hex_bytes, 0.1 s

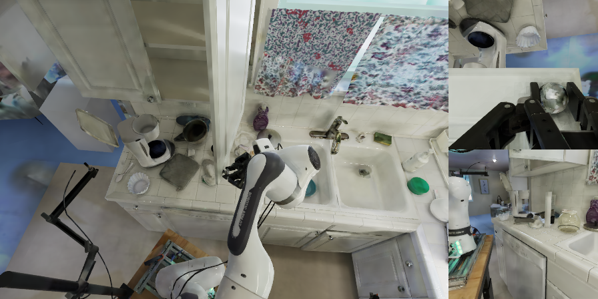R 13 809 395, -67 71 22, -30 2 -95, 32. Camera 1517, 0 85 52, 100 0 0

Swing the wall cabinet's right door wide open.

8247F97DC7ED7FF7ECFFE
